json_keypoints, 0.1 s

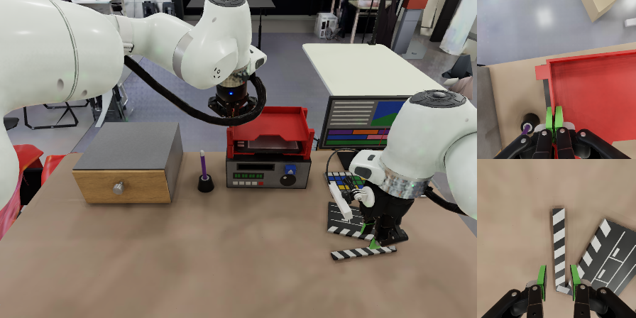R 373 -291 65, 0 0 -100, 99 13 0, 34. L 675 19 191, 35 -2 -94, -4 -100 1, 4. Camera -9 15 598, 78 -1 -62, -1 -100 0
{"right": {"points": [373.0, -291.3, 184.6, 346.0, -294.4, 64.7, 399.6, -287.1, 64.6]}, "left": {"points": [632.9, 21.6, 303.8, 674.4, 6.6, 191.6, 675.5, 30.7, 191.3]}}

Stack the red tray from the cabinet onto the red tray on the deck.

{"right": {"points": [373.1, -291.3, 184.7, 345.9, -294.4, 64.7, 399.8, -287.0, 64.6]}, "left": {"points": [633.6, 22.0, 301.0, 675.4, 9.0, 188.8, 676.3, 29.0, 188.6]}}
